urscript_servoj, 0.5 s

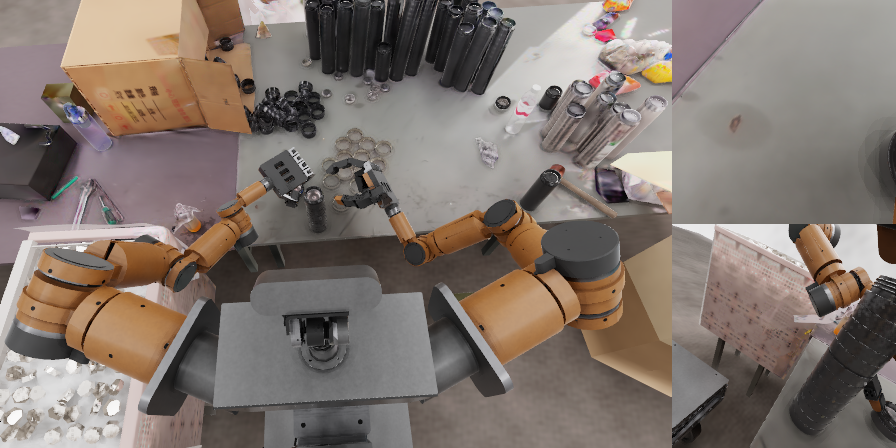R joints 144 -75 -25 63 -52 -86 21, 456 -46 233, -20 94 -27, -95 -12 29, 87, tips -93 -66 155, -129 -156 153, -106 -176 150, -37 -90 43, -19 -109 35. L joints -115 -92 -84 43 -132 -25 -25, 596 105 40, 11 15 -98, 96 -27 7, 45, tips -94 75 148, -106 127 147, -74 137 149, -37 91 43, -18 109 35. Camera -181 -25 1251, 45 -1 -89, -5 -100 -2
servoj([2.5161, -1.3163, -0.4356, 1.1025, -0.8989, -1.5082, 0.3725]) # right
rq_move(108) # right
set_thumb([-0.093, -0.066, 0.155]) # right
set_index([-0.129, -0.156, 0.153]) # right
set_middle([-0.106, -0.176, 0.150]) # right
set_ring([-0.037, -0.090, 0.043]) # right
set_little([-0.019, -0.109, 0.035]) # right
servoj([-2.0013, -1.6036, -1.4583, 0.7562, -2.3007, -0.4392, -0.4387]) # left
rq_move(180) # left
set_thumb([-0.094, 0.075, 0.148]) # left
set_index([-0.106, 0.127, 0.147]) # left
set_middle([-0.074, 0.137, 0.149]) # left
set_ring([-0.037, 0.091, 0.043]) # left
set_little([-0.018, 0.109, 0.035]) # left

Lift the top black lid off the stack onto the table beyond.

rq_move(109) # right
set_thumb([-0.093, -0.067, 0.155]) # right
set_index([-0.130, -0.157, 0.153]) # right
set_middle([-0.106, -0.177, 0.150]) # right
servoj([-2.0127, -1.6091, -1.4686, 0.7212, -2.3078, -0.4534, -0.4237]) # left
rq_move(182) # left
set_index([-0.107, 0.128, 0.147]) # left
set_ring([-0.037, 0.091, 0.042]) # left
set_little([-0.019, 0.109, 0.035]) # left
